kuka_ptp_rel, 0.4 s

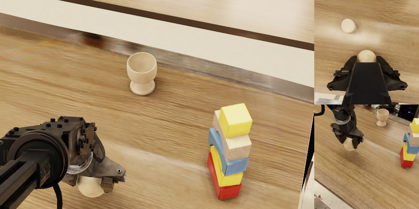R joints 15 -6 47 0 33 6, 250 63 57, 26 3 -97, 14 -99 1, 39. Camera -3 -113 589, 59 19 -79, 31 -95 0

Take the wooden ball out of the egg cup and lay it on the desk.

PTP_REL {A1 0.27, A2 1.22, A3 0.48, A4 -0.10, A5 -1.71, A6 0.50}
GRIP(33.9)
